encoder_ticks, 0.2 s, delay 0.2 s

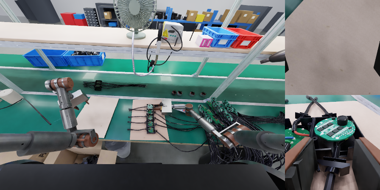R joints -72 68 71 -57 109 62 -103, 635 -145 26, 16 94 -30, 99 -17 0, 29. L joints -113 -107 75 -120 23 121 -24, 571 447 125, 26 0 -97, 59 -79 16, 72. Torso joints 547. Base. Head 0 49. Camera 150 0 720, 67 -3 -74, 0 -100 4
1232,2820,2860,1397,3290,2756,875,29,759,836,2904,681,2310,3430,1773,72,547,0,0,2048,2048,2603

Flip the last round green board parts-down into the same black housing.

1233,2820,2860,1398,3289,2756,875,12,759,836,2904,681,2310,3430,1773,72,547,0,0,2048,2048,2602
